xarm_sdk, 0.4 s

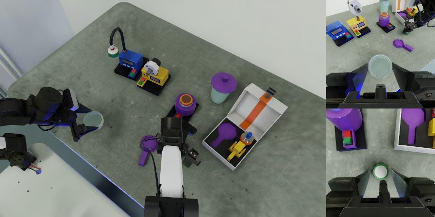R 353 -123 21, 39 -2 -92, -5 -100 0, 58. L 232 169 110, 60 -35 -72, -51 -86 -1, 66. Camera 80 -241 821, 40 29 -87, 59 -81 0
right.set_servo_cartesian([352.9, -122.6, 20.7, 179.8, -22.7, -2.8])
right.set_gripper_position(557)
left.set_servo_cartesian([231.7, 168.9, 110.2, -179.1, -44.0, -31.5])
left.set_gripper_position(636)

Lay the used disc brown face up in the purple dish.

right.set_servo_cartesian([349.2, -122.4, 35.3, 180.0, -23.0, -2.8])
right.set_gripper_position(577)
left.set_servo_cartesian([231.8, 169.0, 110.1, -179.1, -43.9, -31.5])
left.set_gripper_position(537)
